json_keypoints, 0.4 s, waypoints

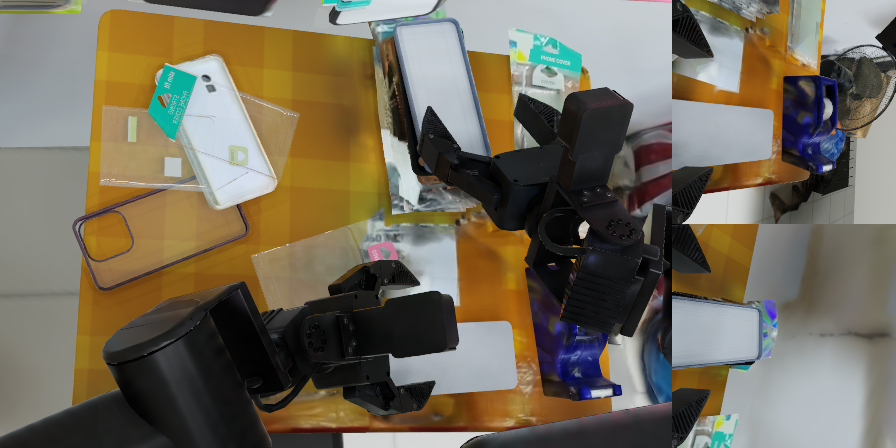R 434 -175 133, 78 13 -61, 16 -99 0, 97. L 211 -129 70, 7 -76 -65, -100 -8 0, 94. Camera 154 194 903, 19 -27 -94, -6 -96 27
{"right": {"points": [340.4, -190.2, 206.6, 424.4, -117.0, 133.1, 443.2, -232.3, 132.6]}, "left": {"points": [203.0, -37.5, 147.6, 154.2, -133.4, 69.6, 267.6, -123.9, 70.1]}}

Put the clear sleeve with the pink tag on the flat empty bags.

{"right": {"points": [340.5, -190.3, 206.7, 424.3, -117.1, 133.1, 443.2, -232.2, 132.5]}, "left": {"points": [250.5, 61.3, 128.4, 221.1, -43.5, 50.4, 334.7, -8.8, 51.4]}}
